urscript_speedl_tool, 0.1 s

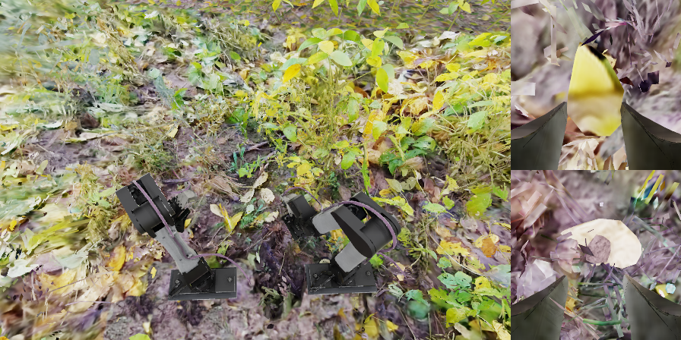R 140 1059 373, -20 90 38, 87 -2 50, 50. L -326 1030 387, 42 91 3, 60 -26 -75, 48. Camera 1361, -2 85 53, 100 3 0

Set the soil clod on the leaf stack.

speedl(in_tool([-0.012, 0.007, 0.017, -0.25, -0.04, 0.10]), a=5) # right
rq_move(110) # right
speedl(in_tool([0.064, 0.068, 0.018, -0.05, -0.01, 0.04]), a=5) # left
rq_move(126) # left
